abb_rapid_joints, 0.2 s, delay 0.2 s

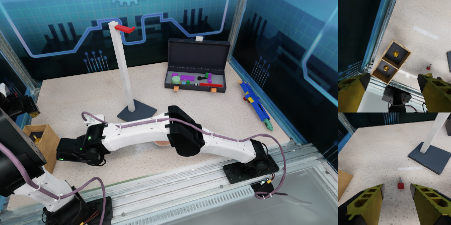R joints 78 153 140 -60 53 72, 249 213 79, 81 0 -58, -3 -100 -4, 54. L joints 28 83 86 -78 2 5, 260 435 228, 23 10 -97, 37 -93 0, 93. Camera -225 73 694, 64 -17 -75, -26 -96 0
T_ROB_R: MoveAbsJ [78.3,153.4,140.5,-60.4,53.0,72.4], vmax, fine, tool0;
T_ROB_R: g_MoveTo 54.5;
T_ROB_L: MoveAbsJ [27.7,83.3,85.9,-78.2,1.8,5.0], vmax, fine, tool0;
T_ROB_L: g_MoveTo 93.0;

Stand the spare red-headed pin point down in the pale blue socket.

T_ROB_R: MoveAbsJ [78.7,153.8,136.3,-59.3,56.0,74.0], vmax, fine, tool0;
T_ROB_R: g_MoveTo 54.2;
